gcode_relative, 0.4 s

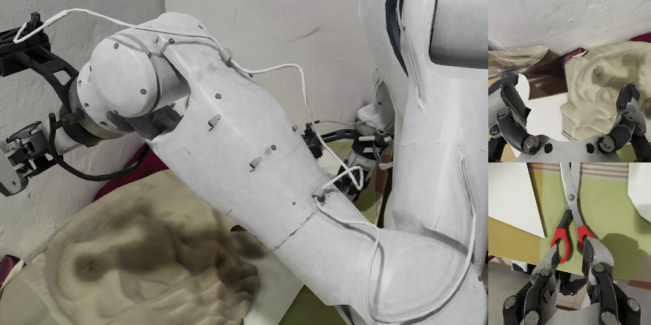R 151 -110 39, 30 14 -94, 22 -97 -7, 31. L 456 350 327, 77 -21 -61, -26 -96 -1, 120. Camera 29 880 670, 27 -83 -49, -95 -31 0

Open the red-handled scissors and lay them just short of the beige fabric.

T1 G91 G1 X-8.7 Y3.0 Z-2.0 A-0.1 B1.2 C-0.1 S16.9
